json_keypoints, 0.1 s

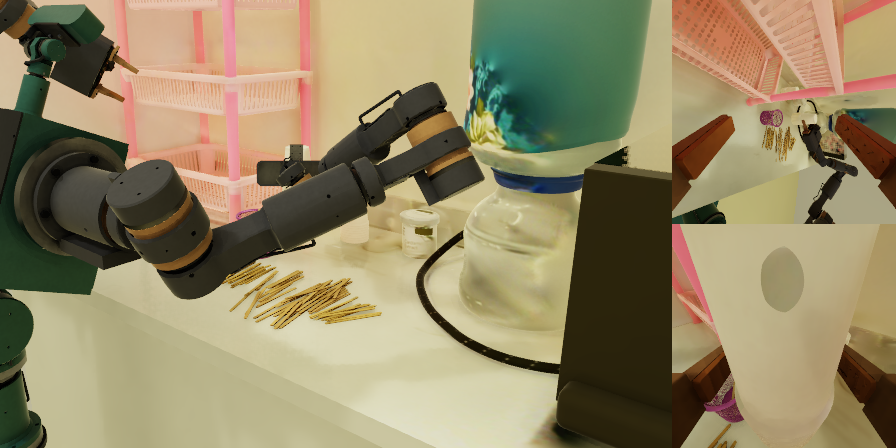R 532 -129 202, 75 62 -21, 64 -77 0, 60. L 414 295 370, 63 -57 -53, 18 -56 81, 72. Camera -438 -1005 507, 74 59 -31, 62 -78 0
{"right": {"points": [441.5, -203.3, 227.8, 506.4, -97.8, 202.0, 557.4, -159.6, 202.0]}, "left": {"points": [338.2, 362.5, 433.5, 422.4, 268.9, 407.6, 406.0, 320.1, 332.9]}}

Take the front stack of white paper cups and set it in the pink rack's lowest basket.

{"right": {"points": [403.3, -183.7, 246.9, 454.9, -71.5, 221.3, 511.6, -124.5, 221.3]}, "left": {"points": [344.9, 338.0, 399.1, 422.0, 236.2, 385.1, 392.1, 266.3, 303.5]}}
